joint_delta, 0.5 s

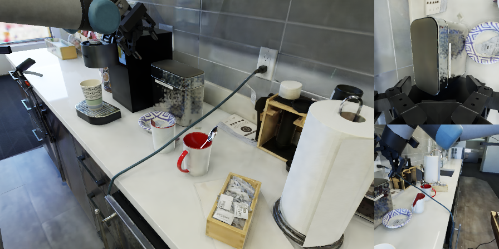R joints -177 -76 88 -139 -91 92, 706 170 315, 61 2 -79, -79 -2 -61, 85. Camera 227 -578 528, 57 63 -52, 75 -66 2

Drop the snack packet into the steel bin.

done
